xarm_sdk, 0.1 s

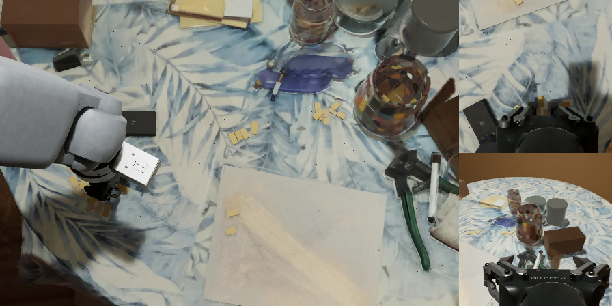R 306 -330 186, 80 23 -56, 28 -96 1, 102. L 381 210 16, 0 0 -100, -91 42 0, 20. Camera 136 31 1041, 29 0 -96, 1 -100 0
right.set_servo_cartesian([306.1, -330.0, 185.9, 179.1, -55.9, 17.3])
right.set_gripper_position(850)
left.set_servo_cartesian([380.6, 209.7, 16.2, 179.8, -0.2, -115.1])
left.set_gripper_position(170)

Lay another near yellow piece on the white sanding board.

left.set_servo_cartesian([383.5, 209.8, 13.1, 180.2, -0.1, -115.1])
left.set_gripper_position(169)
